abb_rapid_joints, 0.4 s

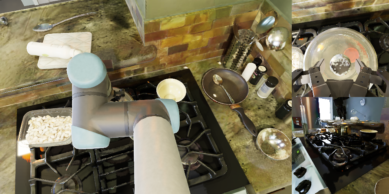R joints -192 -85 113 -137 -89 -3, 573 16 210, 32 -5 -94, -16 -99 0, 61. Camera 159 -3 827, 53 -15 -83, -28 -96 0
MoveAbsJ [-192.3,-85.4,113.1,-136.9,-89.1,-3.0], vmax, fine, tool0;
g_MoveTo 61.3;

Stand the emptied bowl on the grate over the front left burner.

MoveAbsJ [-198.1,-87.1,106.1,-125.3,-85.4,-8.0], vmax, fine, tool0;
g_MoveTo 56.4;
